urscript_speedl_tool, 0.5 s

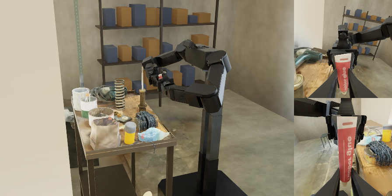R 87 586 1847, 32 20 -93, -94 16 -29, 18. L 87 543 1814, -29 -9 95, 95 -16 27, 18. Camera 767, 0 34 94, 100 0 0

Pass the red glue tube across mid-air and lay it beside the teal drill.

speedl(in_tool([-0.002, 0.000, 0.000, 0.01, 0.01, 0.00]), a=5) # right
rq_move(235) # right
speedl(in_tool([0.000, 0.001, -0.001, 0.00, 0.00, 0.00]), a=5) # left
rq_move(238) # left
